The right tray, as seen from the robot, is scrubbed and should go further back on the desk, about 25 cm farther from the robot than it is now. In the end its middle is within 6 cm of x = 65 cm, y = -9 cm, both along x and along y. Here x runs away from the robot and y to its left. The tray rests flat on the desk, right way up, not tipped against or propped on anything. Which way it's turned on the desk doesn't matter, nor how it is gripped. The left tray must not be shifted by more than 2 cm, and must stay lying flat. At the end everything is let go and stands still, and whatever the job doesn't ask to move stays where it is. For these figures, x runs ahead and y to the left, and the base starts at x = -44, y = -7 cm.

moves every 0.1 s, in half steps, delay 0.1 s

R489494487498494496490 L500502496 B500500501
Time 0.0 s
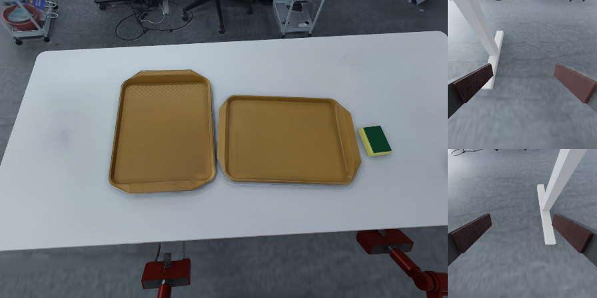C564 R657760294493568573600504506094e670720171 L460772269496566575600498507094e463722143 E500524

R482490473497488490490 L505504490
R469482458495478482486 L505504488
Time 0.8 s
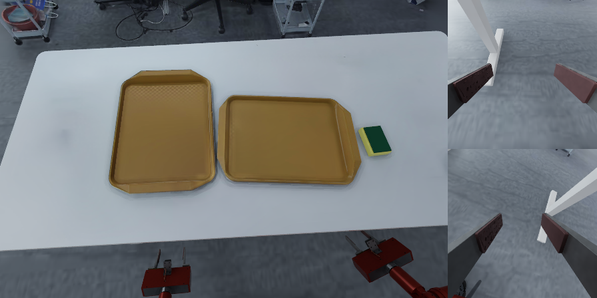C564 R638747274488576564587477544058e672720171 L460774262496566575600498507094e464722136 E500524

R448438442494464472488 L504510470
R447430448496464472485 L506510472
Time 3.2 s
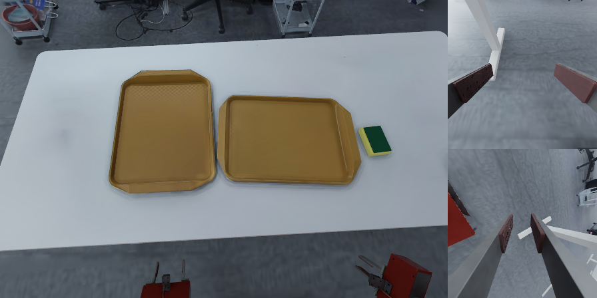C564 R613700250488586550527454585026e654692209 L461768251496565575600498507094e466712125 E500524

R500462500e500462502 L500464500e500464500
R500462500e500462500 L500464500e502462500
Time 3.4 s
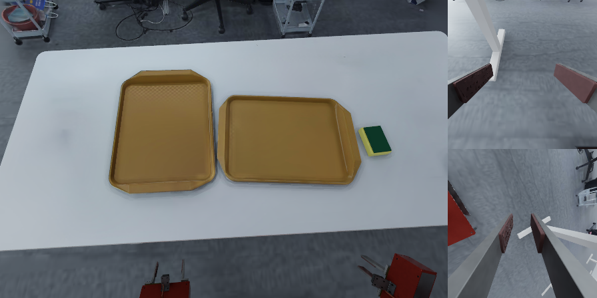C564 R613696250488586550527454585026e654688209 L461764251496565575600498507094e466708125 E500524

R502464500e500464500 L500464500e502462500
R502464500e500464500 L500462500e500464500
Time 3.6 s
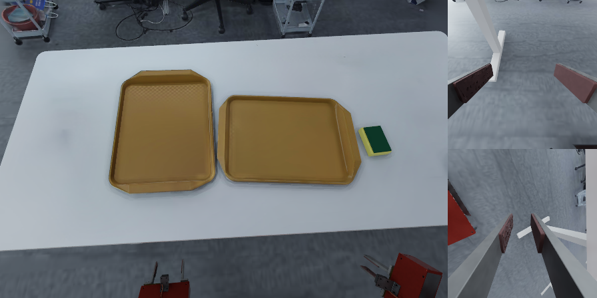C564 R613693250488586550527454585026e654685209 L461761251496565576600498507094e466705125 E500524

R500464500e498464500 L500464500e500464500
R500464500e498462500 L500464500e500464500
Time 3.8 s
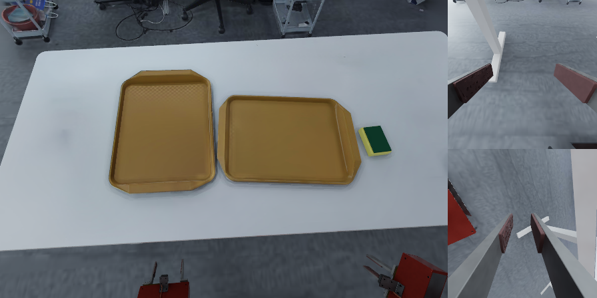C564 R613689251488586550527454585026e654681209 L461758251496565576600498507094e466702125 E500524

R500464500e500462500 L500464500e500464500
R500464500e500462500 L500464500e500464500
